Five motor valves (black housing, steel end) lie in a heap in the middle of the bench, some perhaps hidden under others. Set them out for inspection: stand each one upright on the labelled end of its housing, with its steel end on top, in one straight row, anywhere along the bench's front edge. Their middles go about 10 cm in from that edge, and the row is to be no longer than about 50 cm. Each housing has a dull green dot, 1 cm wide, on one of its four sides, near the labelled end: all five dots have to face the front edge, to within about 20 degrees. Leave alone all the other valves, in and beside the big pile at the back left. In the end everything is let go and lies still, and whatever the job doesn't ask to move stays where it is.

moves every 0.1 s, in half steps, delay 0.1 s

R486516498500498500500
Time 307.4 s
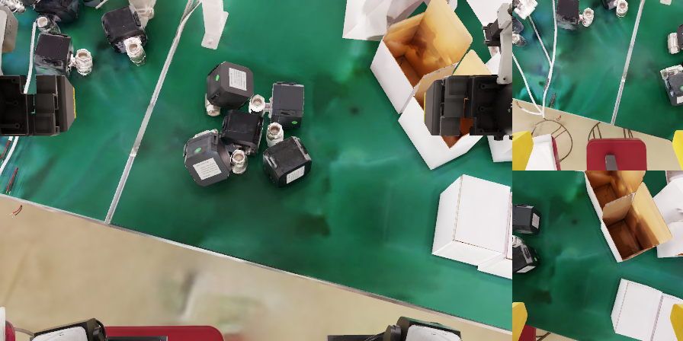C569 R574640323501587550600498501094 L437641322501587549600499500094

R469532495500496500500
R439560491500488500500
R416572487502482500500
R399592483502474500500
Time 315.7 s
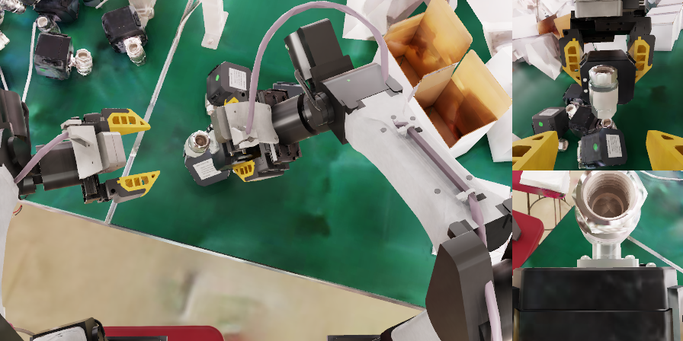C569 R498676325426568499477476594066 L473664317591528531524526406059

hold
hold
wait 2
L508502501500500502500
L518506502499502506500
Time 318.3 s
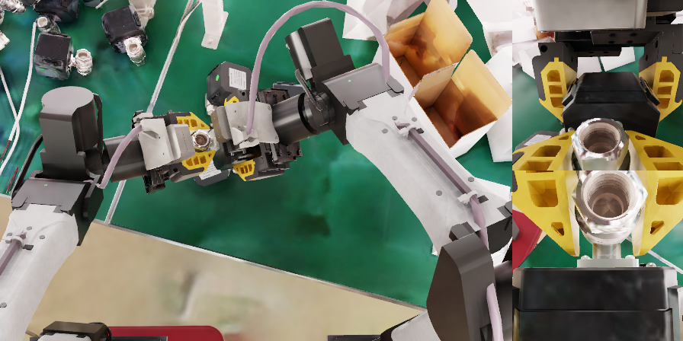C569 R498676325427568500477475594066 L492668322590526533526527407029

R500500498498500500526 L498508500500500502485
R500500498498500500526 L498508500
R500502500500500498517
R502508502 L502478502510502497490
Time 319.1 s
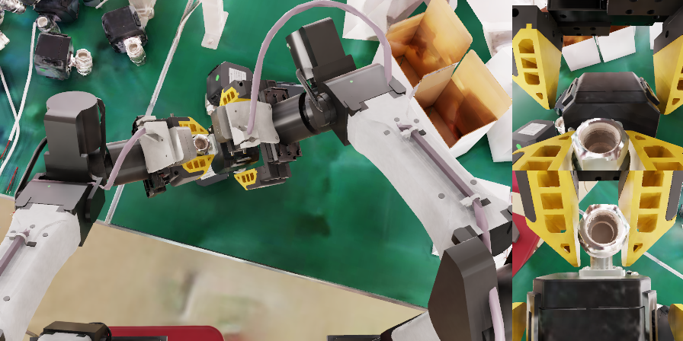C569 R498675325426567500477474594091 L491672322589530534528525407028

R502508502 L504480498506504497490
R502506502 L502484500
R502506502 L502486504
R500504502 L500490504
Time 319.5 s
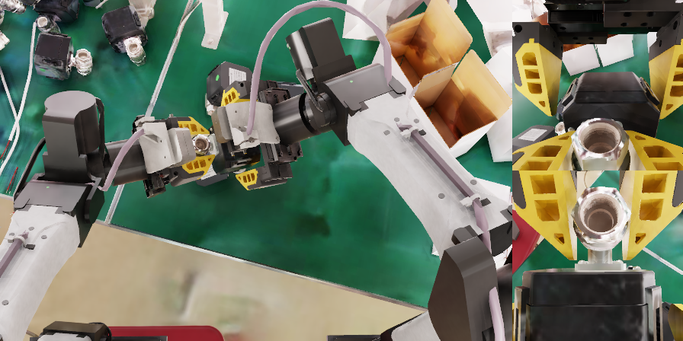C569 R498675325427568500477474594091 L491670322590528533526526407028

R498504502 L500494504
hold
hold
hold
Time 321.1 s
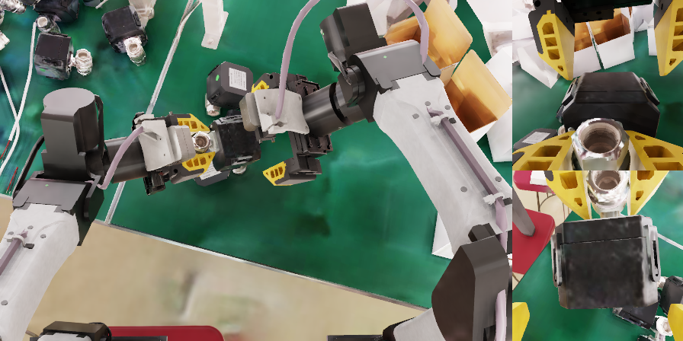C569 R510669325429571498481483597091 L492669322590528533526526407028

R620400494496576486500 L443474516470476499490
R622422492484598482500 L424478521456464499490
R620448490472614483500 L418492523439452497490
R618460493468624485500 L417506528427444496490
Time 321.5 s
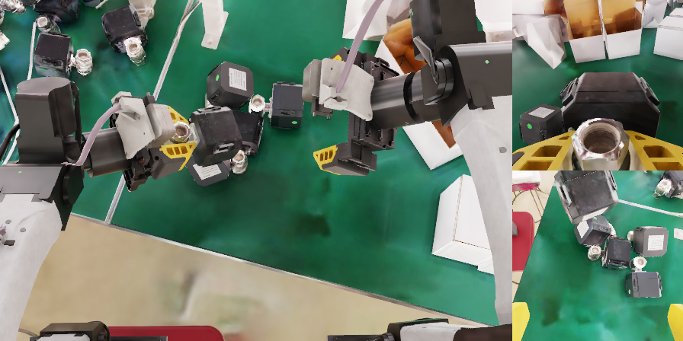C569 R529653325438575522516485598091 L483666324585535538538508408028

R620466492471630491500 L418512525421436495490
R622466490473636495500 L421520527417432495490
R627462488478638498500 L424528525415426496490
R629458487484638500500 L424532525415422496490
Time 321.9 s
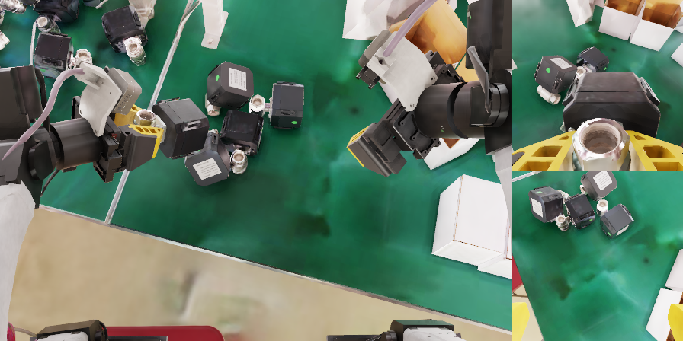C569 R547648324463583541570495572091 L472665327573551546563475427028

R630462491488626499500 L424534521415418496490
R628468492492612501500 L422536519417414495490
R606474492496584500500 L421538517419410497490
R582484495498558500500 L419540517421408499490
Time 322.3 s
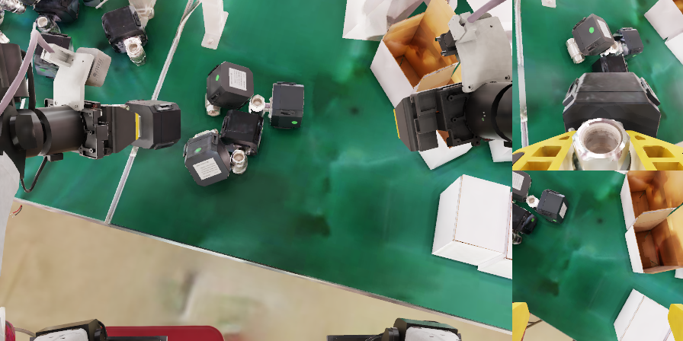C569 R566641323492587549598498520091 L462667330556569545583453470028

R544492497498534500500 L417542515424404501490
R520494498500518500500 L417544513424402505490
R508496497502510500500 L415546510426400508490
R506498497502506500500 L413548510431398512490
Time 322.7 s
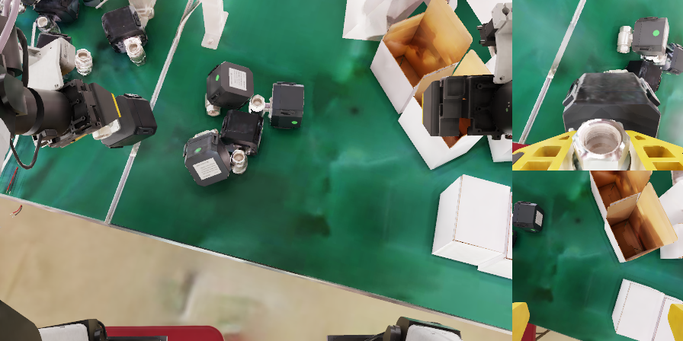C569 R573640323499587549600499504091 L453671333538585536584452524028

R506498495502506498500 L406556509434396518490
R507498495502506498500 L404562505436394521490
R507498495502506498500 L404578503439394527490
R506498497 L403592499441396531490
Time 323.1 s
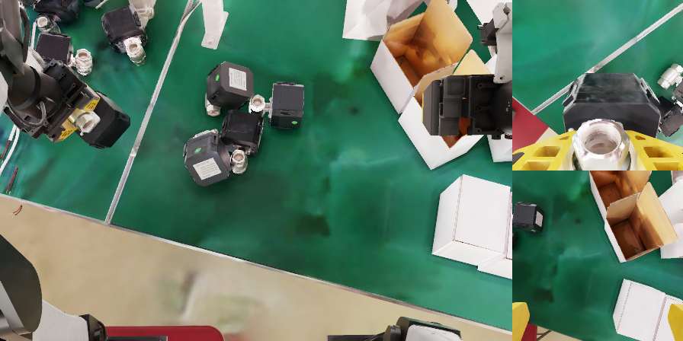C569 R573640323499587549600499503091 L442677337520596520564472572028

R504498496 L426608488449416528490
R504498496 L447618476459436525490
R502498496 L465600472472458519490
L478588462476474515490
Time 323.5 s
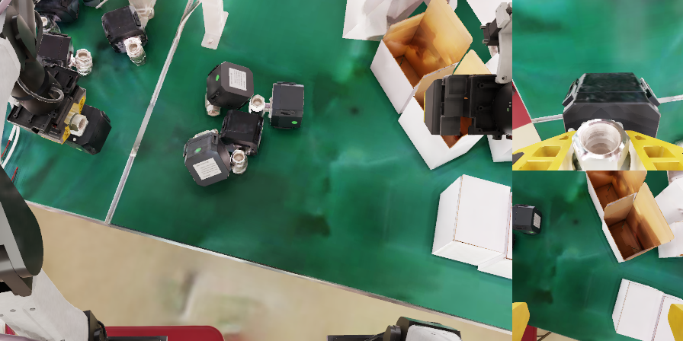C569 R573640323501587550600498501091 L434690340506600506535492593028

R500504500 L482564462477484511490
R500506500 L482546464479488510490
R500506500 L484536466481490510490
R500504500 L484534466483492510490
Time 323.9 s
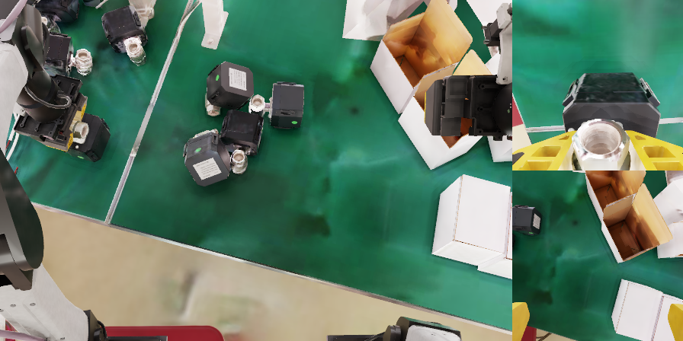C569 R573639322501587550600498501091 L433696340504600504529495596028

L484534466483494508490
L486534465483494508490
L489526471485496508490
L492516481489496505490
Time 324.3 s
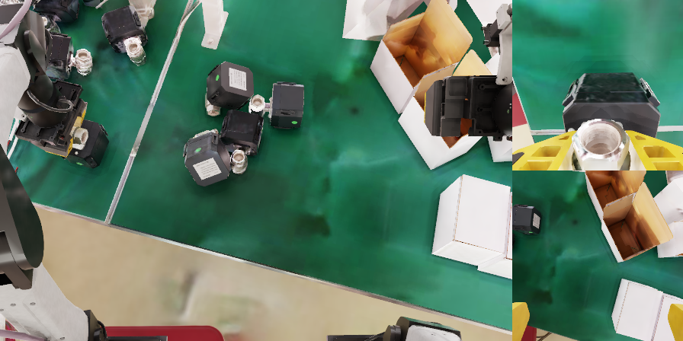C569 R573640322501587550600498501091 L432698337502600500527499596028

L495508489494498503490
L497504494
L500502496
hold
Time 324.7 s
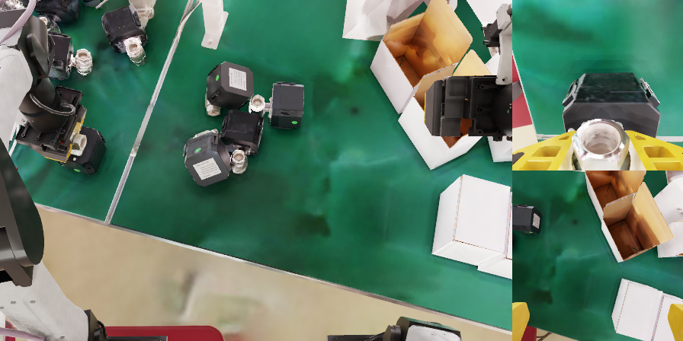C569 R573640322501587550600498501091 L431700336500600497526503597028

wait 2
L502504496
L503510494502500500490
L503514494
L502512500
L501502506506498499490
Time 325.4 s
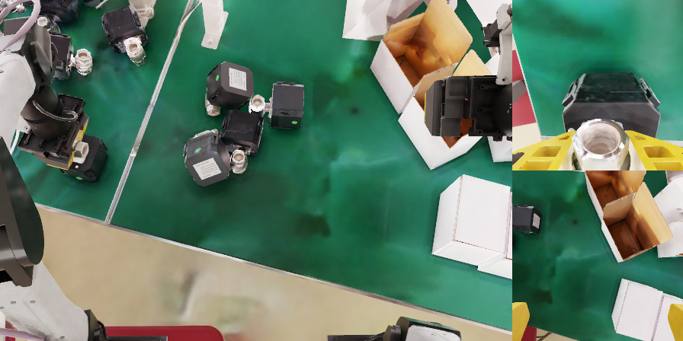C569 R573640322501587550600498501091 L432703334501600495526505596028

L501498506506498499490
L501498506
L501498506
L501498506
L501500506
L503500506504500500534
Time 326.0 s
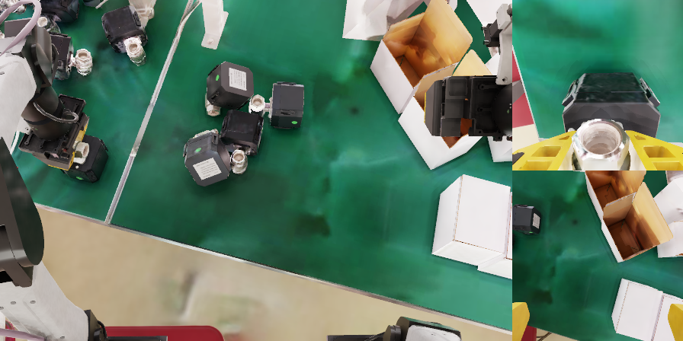C569 R573640322501587550600498501091 L432703334500600495526504596028

L502500504504500500534
L502498500502500500521
hold
L499470506504500500500
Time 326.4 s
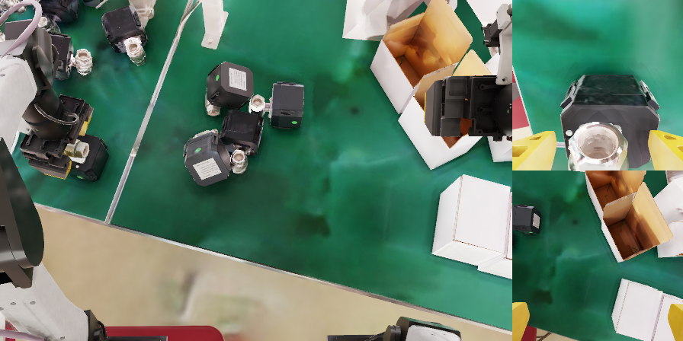C569 R573640322501587550600498501091 L432704334500600497525503597061

L497444512508500501500
L498422516510500501500
L498408522514500502500
L502396518512506501529
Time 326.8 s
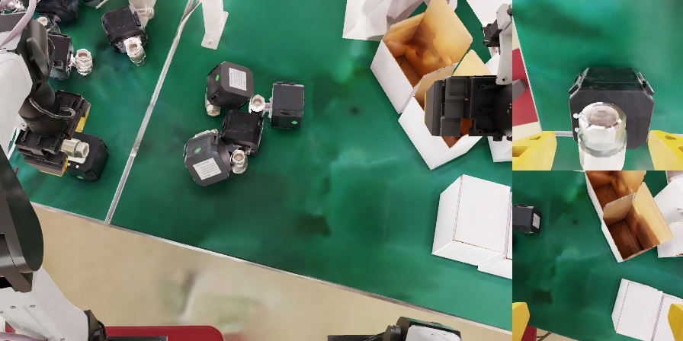C569 R573640322501587550600498501091 L432698334500600497525503597062

L506388513510510497529
L530384513513528492513
L556384512517548488500
L602402509522576481500
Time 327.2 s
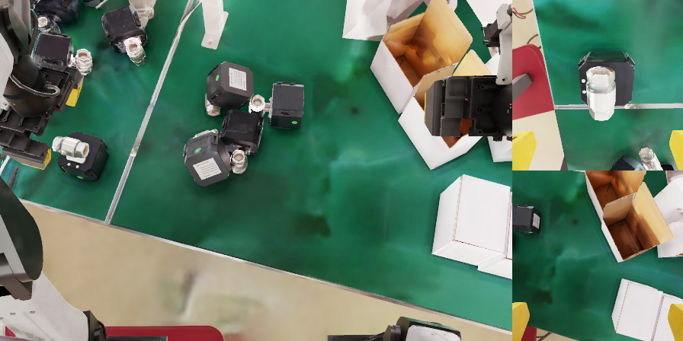C569 R573640322501587550600498501091 L433681334502600498530501596090

L640418508525596475500
L663452498523610471500
L670476493522616467500
L656508490521606469500
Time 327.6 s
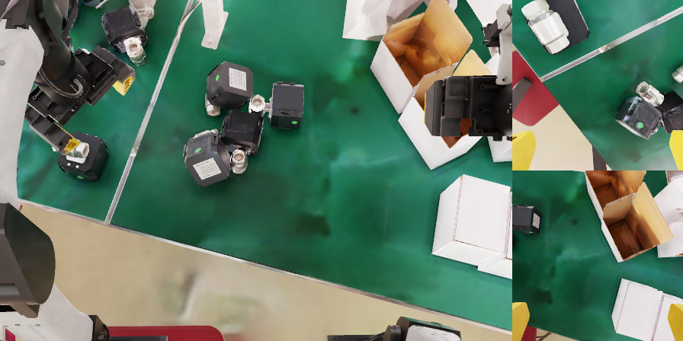C569 R573640322501587550600498501091 L454671334514599505568487572090

L642534490519596472500
L606566490510572481500
L578582491504554485500
L547576493499534492500
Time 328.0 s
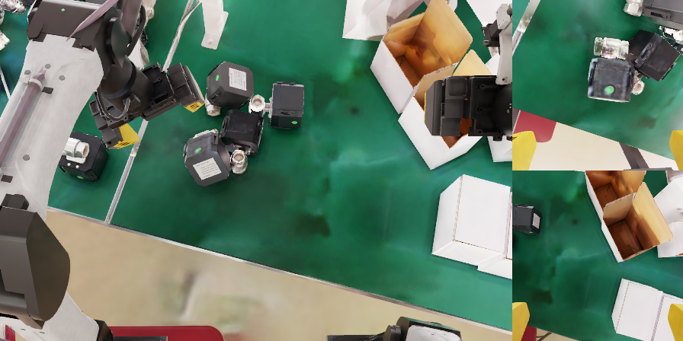C569 R573640322501587550600498501091 L475678334528596505589472535090

L531566492496522496500
L521544494496514496500
L515532494494510499500
L512520497494508499500
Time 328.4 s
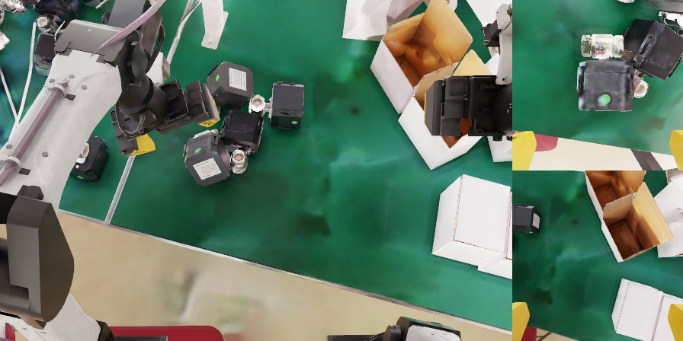C569 R573640322501587550600498501091 L479685333531595504591470527090

L512518499496508498500
L512518499496508498500
L512518499496508498500
L510514497496506498500
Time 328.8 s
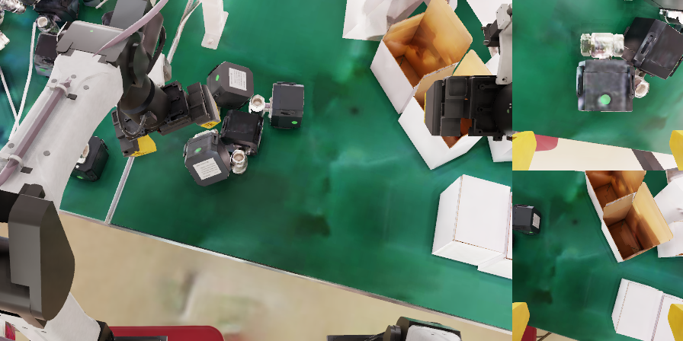C569 R573640322501587550600498501091 L479686333531595503592470526090

L506508497
L502502500
hold
hold
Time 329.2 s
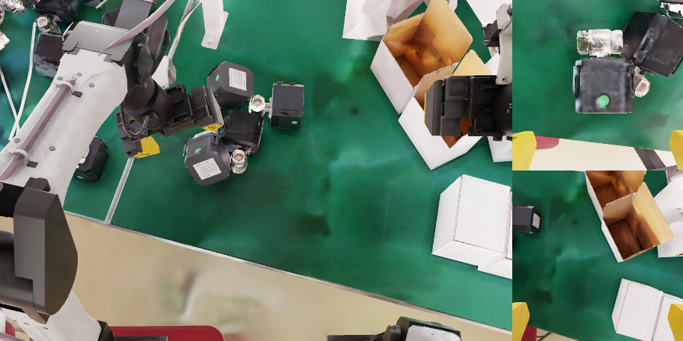C569 R573640322501587550600498501091 L480687333531595501592469524090

hold
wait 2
L506514497
L512528497502498498500
L519548492500498496500
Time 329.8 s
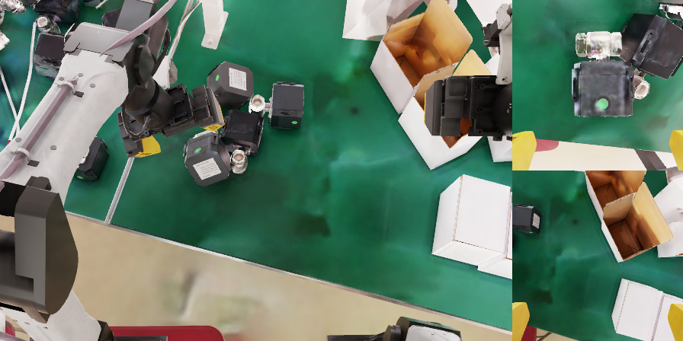C569 R573640322501587550600498501091 L481689333532595502592469523090

L523558491497494494500
L523556491495494494500
L521552492494494497500
L517542494494494499500
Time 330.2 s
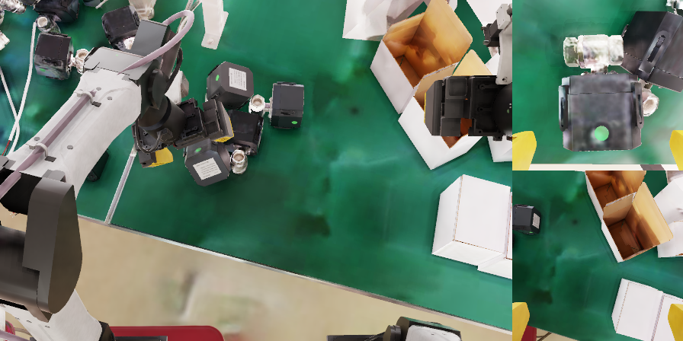C569 R573640322501587550600498501091 L485698333534594503591466522090

L514532496496494500500
L510524497496494500500
L506518497498494500500
L502512498498494500493
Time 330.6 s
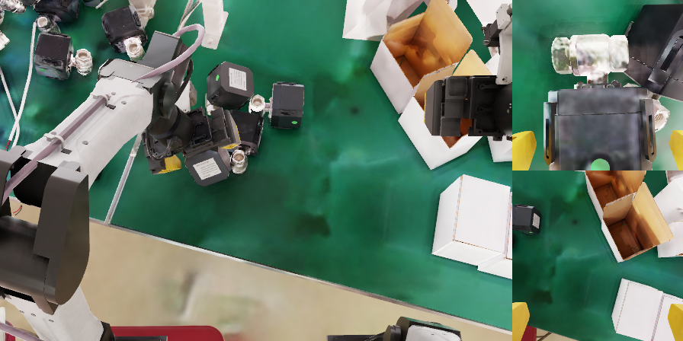C569 R573640322501587550600498501091 L487704333535594502591466522090

L500506496496494500493
L500502498496494500489
L500502498498496500492
L500500500498496500488
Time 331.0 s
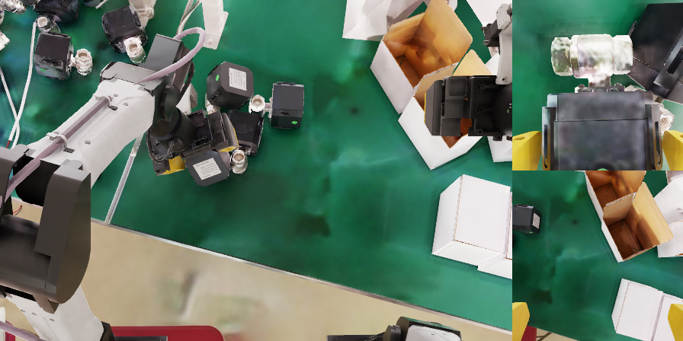C569 R573640322501587550600498501091 L487705332535594502591466523078

L500500498498496500492
L500502500498496500473
L502502500498498500477
L500502500500498502484
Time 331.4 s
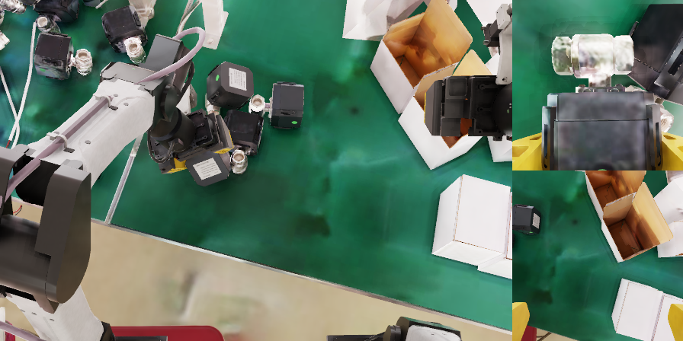C569 R573640322501587550600498501091 L487705332535594502591466524061

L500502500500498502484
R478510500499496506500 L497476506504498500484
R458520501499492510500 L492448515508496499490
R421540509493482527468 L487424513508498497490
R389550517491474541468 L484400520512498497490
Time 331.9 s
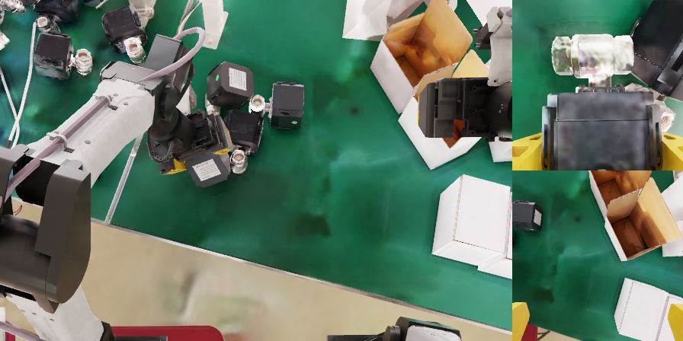C569 R571643323498588548600500503082 L487704331534594499591468526061

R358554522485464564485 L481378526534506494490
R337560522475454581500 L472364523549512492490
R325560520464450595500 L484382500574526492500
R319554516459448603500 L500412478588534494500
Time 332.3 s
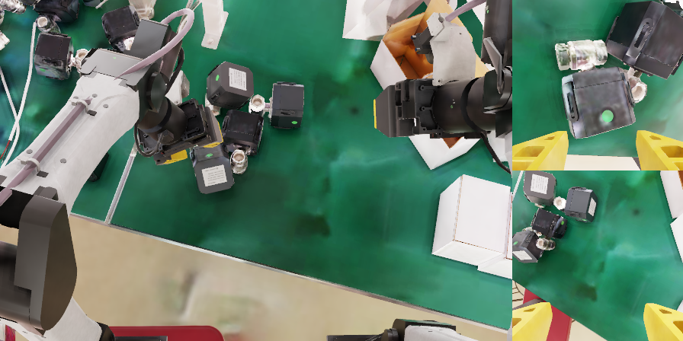C569 R552655327466587535594529519059 L485691331537593510590462520045

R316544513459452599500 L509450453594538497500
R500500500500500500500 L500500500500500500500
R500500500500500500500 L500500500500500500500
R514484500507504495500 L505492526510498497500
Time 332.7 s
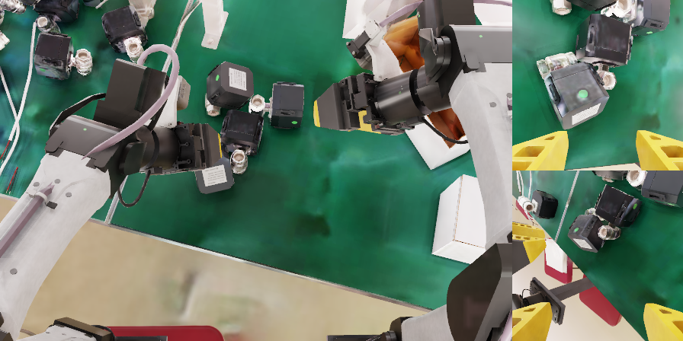C569 R535665330438577512577559523059 L487685327543585531590456497045

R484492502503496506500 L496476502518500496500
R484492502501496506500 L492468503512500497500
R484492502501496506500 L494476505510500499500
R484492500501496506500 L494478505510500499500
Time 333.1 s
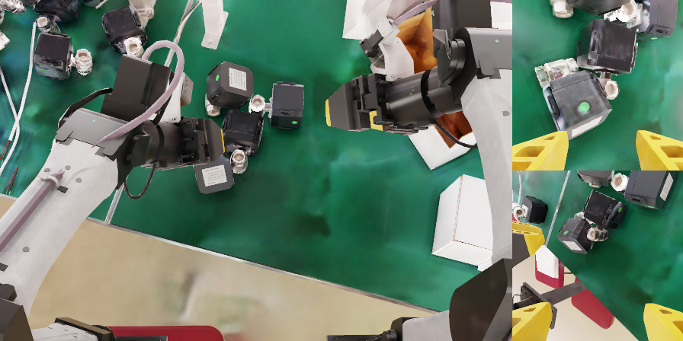C569 R538665330440578515579557523059 L487686329543584532589455497045

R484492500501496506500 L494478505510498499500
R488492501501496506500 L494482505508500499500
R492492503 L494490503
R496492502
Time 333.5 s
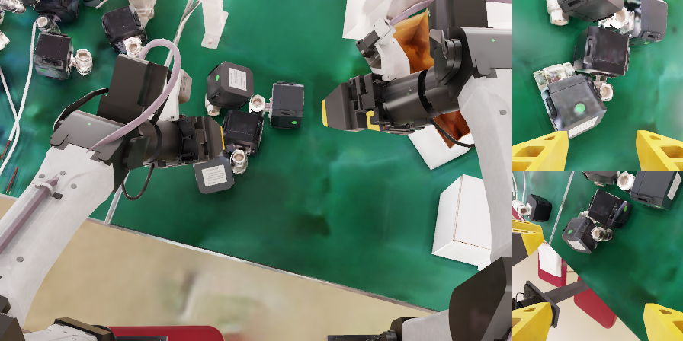C569 R536665330438577514578558523059 L488683329544582535589454496045

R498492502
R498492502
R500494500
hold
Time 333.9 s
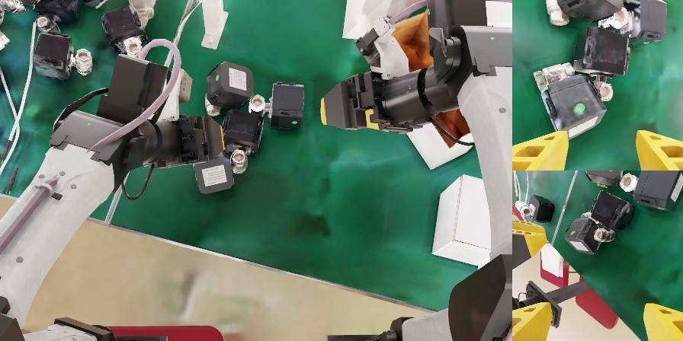C569 R535664330437577514577559524059 L488683329544582535589454495045

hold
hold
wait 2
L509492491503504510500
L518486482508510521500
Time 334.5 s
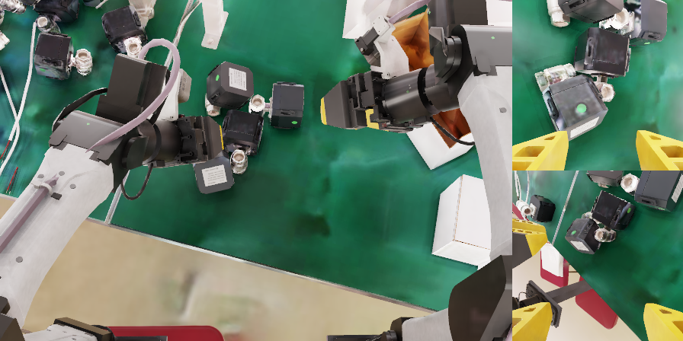C569 R535664330437577514577559524059 L487683329544583535589455495045

L524492467513522545534
L532498462517534564534
L528496467525544582516
L521494475535548593500
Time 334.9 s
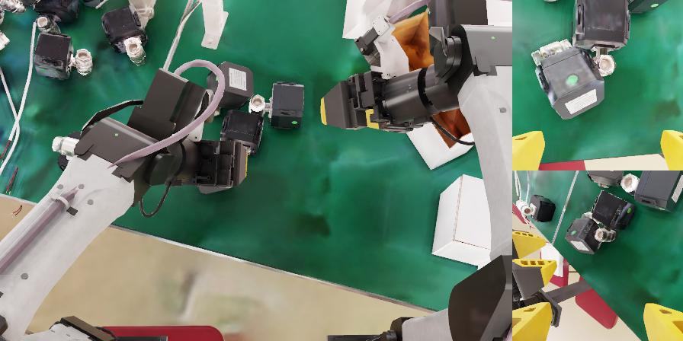C569 R535664330437577514577559524059 L492685319529591531595476480078

L516498482539552598500
L512498483542554602500
L508496485546556602500
L510494485550558601500
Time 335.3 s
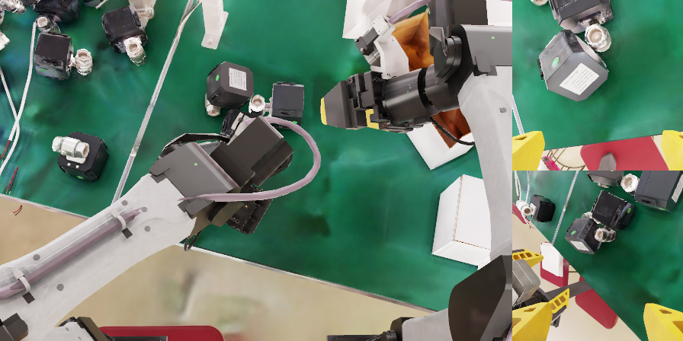C569 R535664330437577514577559524059 L496686310496592539583525449078

L509502493551558595500
L510510501553556591500
L493518525547544575500
L483522546541536562500
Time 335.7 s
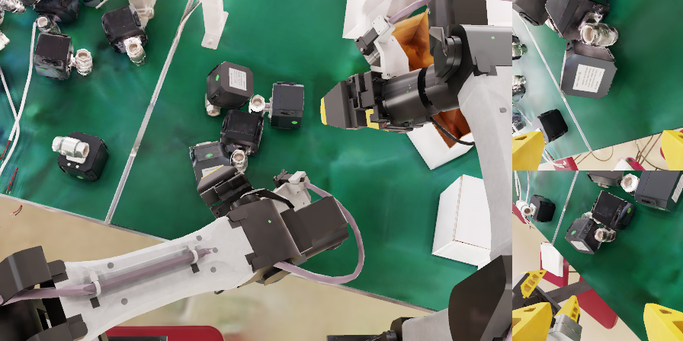C569 R535664330437577514577559524059 L499689306475574562542566438078

L478514551529522541500
L477512543518514530500
L481508528511506523500
L486506516506504517500
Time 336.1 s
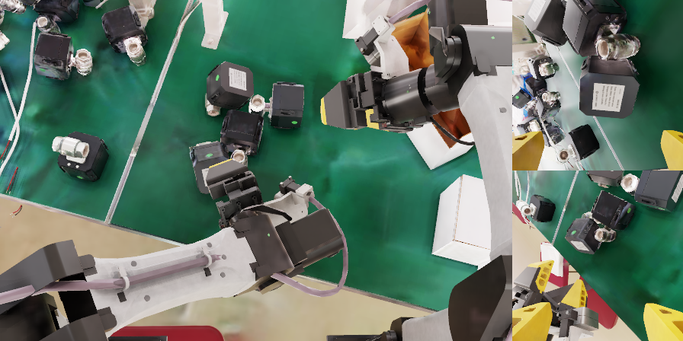C569 R535664330437577514577559524059 L497692313473561575524579444078

L493504507506502513500
L494504505505500509500
L494504505505500507500
L494506505505500507500
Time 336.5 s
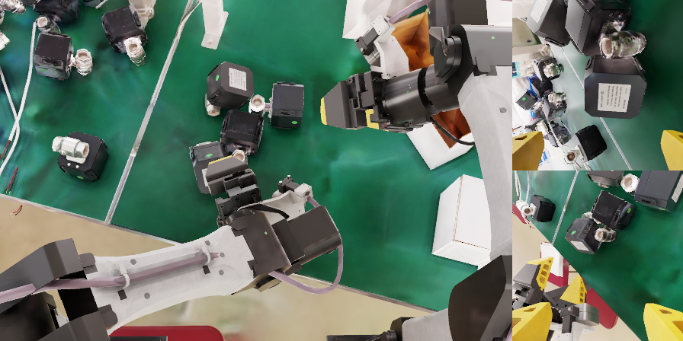C569 R535664330437577514577559524059 L496692314472559576520580444078

L496506502503500508500
L496506502
hold
hold
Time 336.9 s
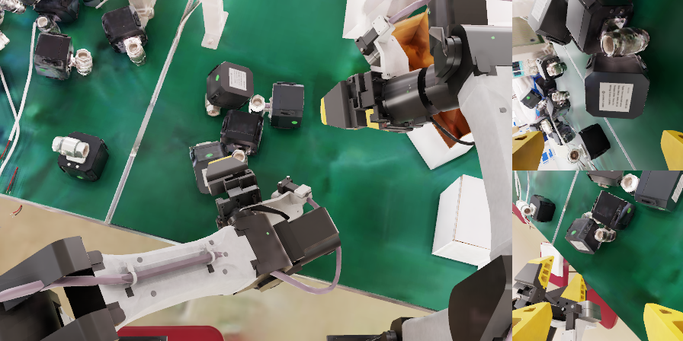C569 R535664330437577514577559524059 L496693314470557576518582445078

hold
hold
L497516506496498500515
L494532515492498501515
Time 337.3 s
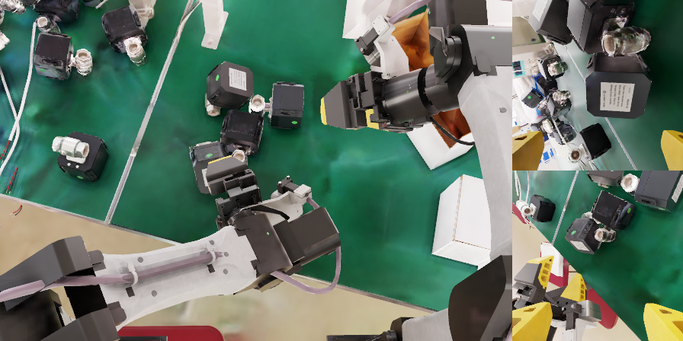C569 R535664330437577514577559524059 L496693314470557577517582446082

L485550530484498504507
L480562538479498506500
L480560538481502506500
L482554534484504504500
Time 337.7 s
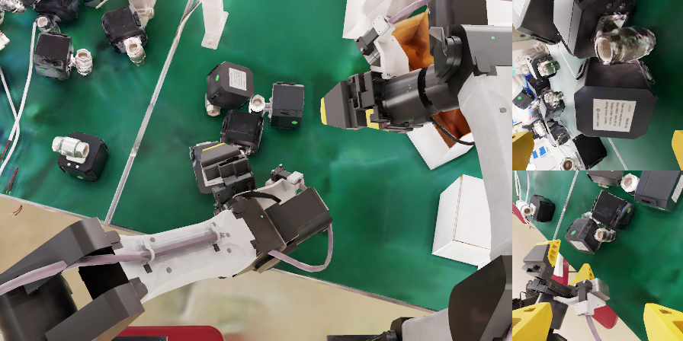C569 R535664330437577514577559524059 L493700321467559573519581444093

L487542526486506504500
L490534521488506503500
L496526515490506501500
L499522508492506501500
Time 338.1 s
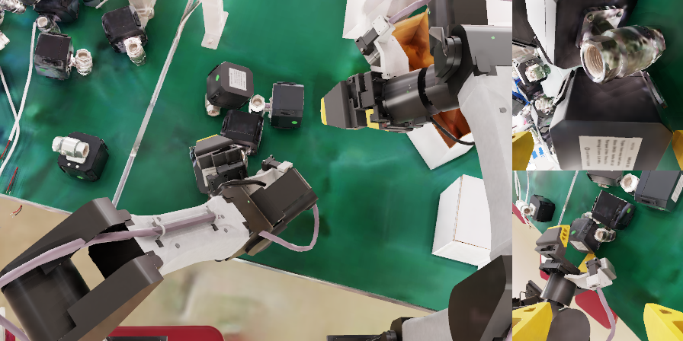C569 R535664330437577514577559524059 L490705326466561572518579441093

L500516504492506499477
L504512500494504499477
L504508500494502499490
L506506499
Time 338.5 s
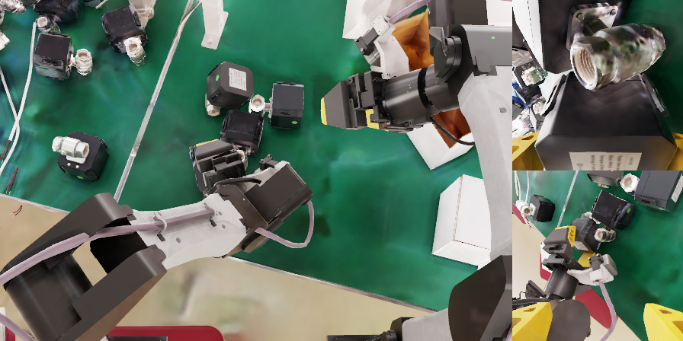C569 R535664330437577514577559524059 L489707327466562571516578440071

L506504499
L506504499
L506504501498502496479
L504502502498502496479
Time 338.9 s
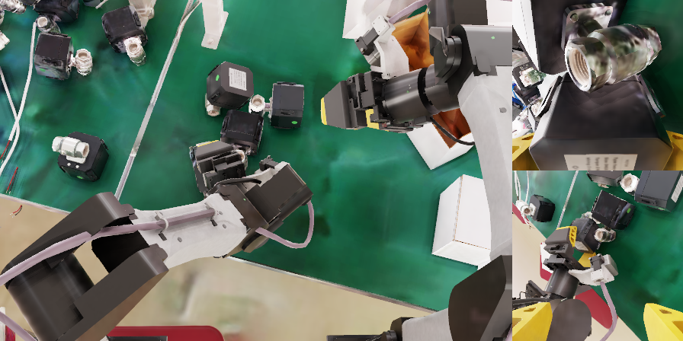C569 R535664330437577514577559524059 L489708327466562571516578439068

L504502502498502496484
L504502502498500496484
L507476505501500494484
L511450509503500490490
L503426508505500491490
L497404506507500491490
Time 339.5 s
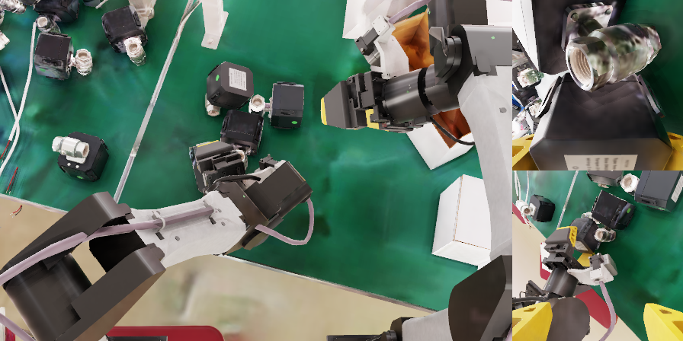C569 R535664330437577514577559524059 L489707326467565568516575436066

R492512499487506506500 L489370513515500492490
R486522498471512513500 L486342522521498490490
R478524498444526524500 L493344513534506480490
R472526503423536533500 L500360504543512471490
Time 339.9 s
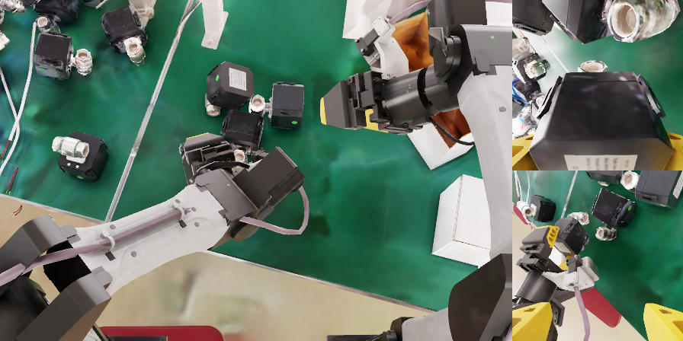C569 R535664330436576511576562518059 L486695325469568566517573433066

R462526506415540534500 L522400481550520460490
R454526505417540534500 L536442462550522458490
R451528497442530525500 L549472450547524454490
R447530490464518516500 L551482450545522453490
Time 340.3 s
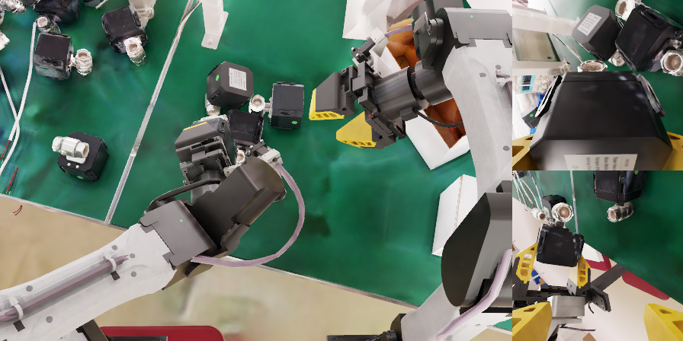C569 R531669330427568495567571480059 L492682324495554584532581451066

R460526484477510509500 L545486453541516453490
R478520482480506504500 L543492455535514458490
R491510489486506504500 L536492460528508465490
R493510491491504505500 L532494464523504469490
